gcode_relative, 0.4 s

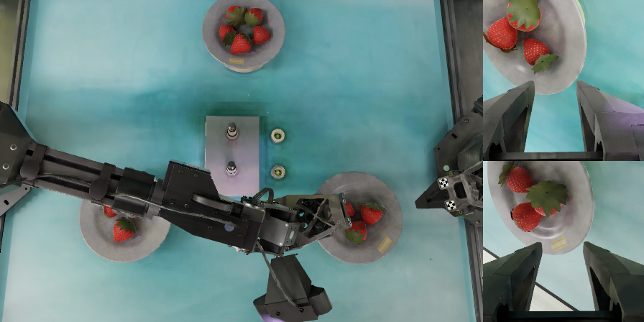R -74 -302 144, -12 54 -83, 16 -82 -55, 31. L -104 -116 145, 10 -49 -87, -19 85 -50, 30. Camera -161 -4 793, 22 -1 -97, 1 -100 1

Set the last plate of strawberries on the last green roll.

M2
